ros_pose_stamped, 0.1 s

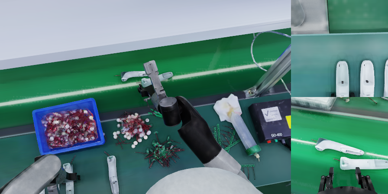R 575 -19 65, 73 17 -66, 22 -97 -1, 49. L 254 331 19, -3 0 -100, -1 100 0, 35. Camera 117 62 1073, 37 -6 -93, -16 -99 0
right_pose: {position: {x: 0.5751, y: -0.0192, z: 0.0647}, orientation: {x: -0.905, y: -0.100, z: -0.409, w: 0.050}}
right_gripper: {position: 0.0489}
left_pose: {position: {x: 0.2545, y: 0.3307, z: 0.0189}, orientation: {x: 0.006, y: -1.000, z: -0.002, w: 0.013}}
left_gripper: {position: 0.0347}

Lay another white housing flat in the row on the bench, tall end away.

right_pose: {position: {x: 0.5991, y: -0.0195, z: 0.0487}, orientation: {x: -0.904, y: -0.103, z: -0.413, w: 0.046}}
right_gripper: {position: 0.0492}
left_pose: {position: {x: 0.2543, y: 0.3307, z: 0.0238}, orientation: {x: 0.006, y: -1.000, z: -0.002, w: 0.014}}
left_gripper: {position: 0.0342}
